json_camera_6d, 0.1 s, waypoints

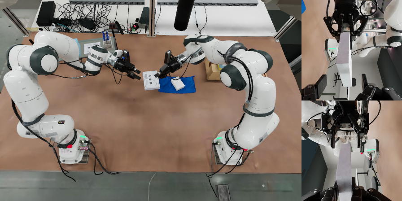R 37 -154 1052, -80 54 -26, -2 41 91, 25. L -74 -161 1048, 85 48 -19, 3 -40 -91, 68. Camera 1159, 2 -40 -91
{"right": {"position": [0.037, -0.154, 1.052], "rotation": [-0.595, -0.738, 0.319, -0.018, 0.409, 0.913], "gripper": 0.025}, "left": {"position": [-0.074, -0.161, 1.048], "rotation": [0.519, -0.776, 0.358, 0.025, -0.405, -0.914], "gripper": 0.068}}

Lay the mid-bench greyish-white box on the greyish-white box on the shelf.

{"right": {"position": [0.037, -0.154, 1.050], "rotation": [-0.584, -0.747, 0.319, -0.018, 0.405, 0.914], "gripper": 0.000}, "left": {"position": [-0.051, -0.153, 1.047], "rotation": [0.483, -0.795, 0.367, 0.019, -0.410, -0.912], "gripper": 0.068}}
